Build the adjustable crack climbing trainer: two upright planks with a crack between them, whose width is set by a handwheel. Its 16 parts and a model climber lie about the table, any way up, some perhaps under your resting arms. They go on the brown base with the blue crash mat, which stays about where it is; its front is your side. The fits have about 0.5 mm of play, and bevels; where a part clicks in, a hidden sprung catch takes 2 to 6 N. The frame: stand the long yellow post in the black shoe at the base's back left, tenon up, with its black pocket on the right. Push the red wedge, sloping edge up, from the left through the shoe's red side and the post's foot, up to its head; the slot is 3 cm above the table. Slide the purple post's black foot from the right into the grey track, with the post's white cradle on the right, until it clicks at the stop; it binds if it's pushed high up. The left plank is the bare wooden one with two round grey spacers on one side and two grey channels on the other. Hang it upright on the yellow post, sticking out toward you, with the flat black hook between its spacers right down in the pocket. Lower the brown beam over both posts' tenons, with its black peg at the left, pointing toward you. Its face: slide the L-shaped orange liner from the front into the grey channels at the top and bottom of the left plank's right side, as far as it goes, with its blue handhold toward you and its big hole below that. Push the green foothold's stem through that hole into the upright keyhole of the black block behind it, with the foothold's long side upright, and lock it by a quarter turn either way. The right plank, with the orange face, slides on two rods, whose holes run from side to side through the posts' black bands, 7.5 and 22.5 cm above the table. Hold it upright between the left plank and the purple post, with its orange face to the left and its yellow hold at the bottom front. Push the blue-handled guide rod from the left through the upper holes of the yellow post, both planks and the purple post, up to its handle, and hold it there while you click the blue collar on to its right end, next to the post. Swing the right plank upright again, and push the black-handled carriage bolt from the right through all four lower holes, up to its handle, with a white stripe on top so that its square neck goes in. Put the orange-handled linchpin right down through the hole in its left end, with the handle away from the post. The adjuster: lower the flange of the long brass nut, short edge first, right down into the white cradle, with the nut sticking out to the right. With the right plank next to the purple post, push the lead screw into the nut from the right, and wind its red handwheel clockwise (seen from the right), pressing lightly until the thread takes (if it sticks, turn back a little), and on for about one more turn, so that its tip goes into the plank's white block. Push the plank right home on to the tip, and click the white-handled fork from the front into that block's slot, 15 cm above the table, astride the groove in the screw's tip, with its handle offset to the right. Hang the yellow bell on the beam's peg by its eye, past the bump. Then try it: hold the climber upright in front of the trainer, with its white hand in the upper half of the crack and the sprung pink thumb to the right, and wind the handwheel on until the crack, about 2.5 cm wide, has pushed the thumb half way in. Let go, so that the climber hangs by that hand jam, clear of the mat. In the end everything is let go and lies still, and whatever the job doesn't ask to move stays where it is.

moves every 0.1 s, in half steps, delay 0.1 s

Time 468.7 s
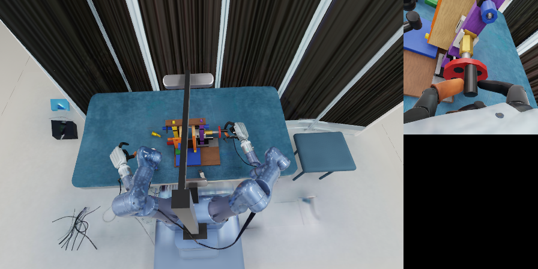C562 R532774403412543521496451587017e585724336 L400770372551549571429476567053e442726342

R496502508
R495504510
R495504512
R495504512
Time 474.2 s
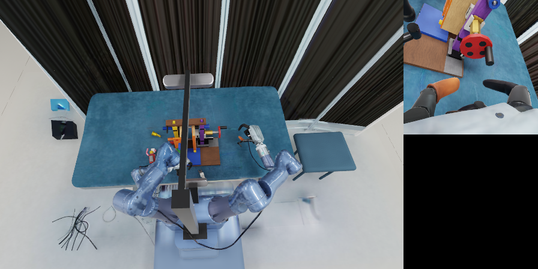C562 R552772396415548523496451587031e594718329 L478799348524588458576510565046e467715338

L544510504502524498500e497478510
L536512506504518498500e483478519
L539510516504516494500
L541510516506518494500
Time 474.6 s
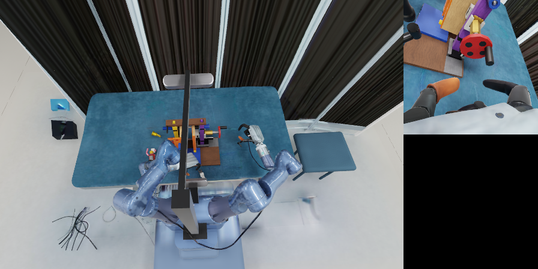C562 R552772396415548523496451587031e594718329 L487801350519588457585506552046e467712339

L530510510504514496500
L522512503502510496500e477492515
L518512503502508496500e471490520
L516508509
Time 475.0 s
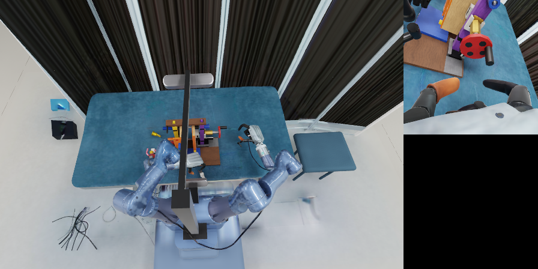C562 R552772396415548523496451587031e594718329 L492803351518589458590503544046e466712339

L514506509504502498500
L512506505504502498500
L512508501502502496500e477498511
L512510503502502496500e471496514
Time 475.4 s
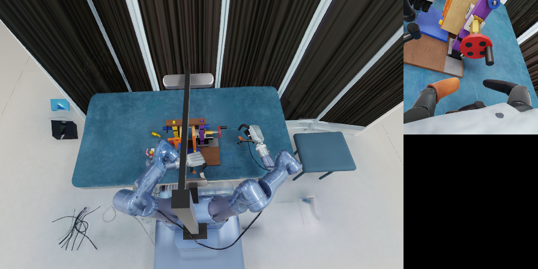C562 R552772396415548523496451587031e594718329 L495805352519590460590500543046e464712341

L510506507
L506502504
hold
hold
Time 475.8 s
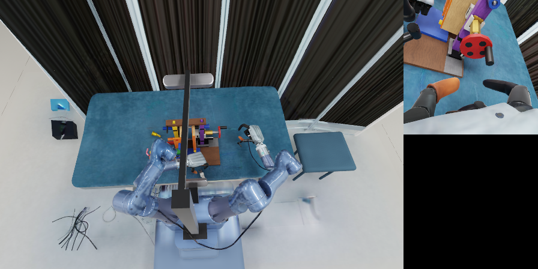C562 R552772396415548523496451587031e594718329 L496805353520590460590499543046e461713342

hold
L506514494498502500500
L511530491
L509532486
L507528486e476516505
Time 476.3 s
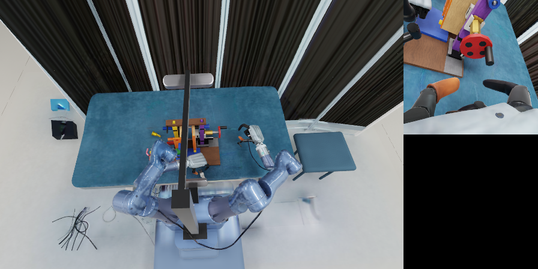C562 R552772396415548523496451587031e594718329 L497810351519589460591499542046e460715342

L505522490e469508510
L504516494
L502508500500500500460
L502504498498500500460
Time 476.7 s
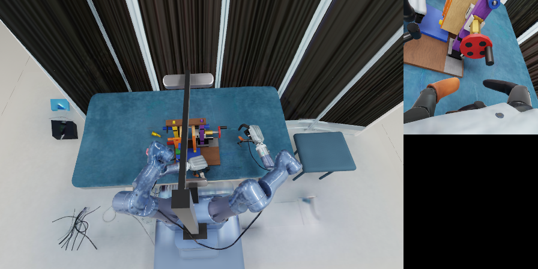C562 R552772396415548523496451587031e594718329 L498813350519589459591499542020e457717342

L500500498500500500484
L500500498500500500484
L500500498500500500484
L500494500
